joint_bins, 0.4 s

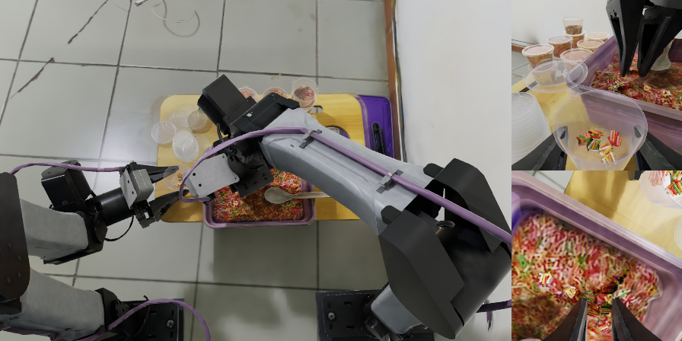R joints 40 104 71 -49 -12 -77, 251 25 83, -2 25 -97, 88 46 11, 17. L joints 16 103 14 39 78 49, 249 130 75, 40 -90 -15, -92 -40 1, 44. Camera 60 1 727, 30 -3 -95, -4 -100 2

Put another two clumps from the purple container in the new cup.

135 128 135 142 112 185 35 128 128 128 128 128 128 122
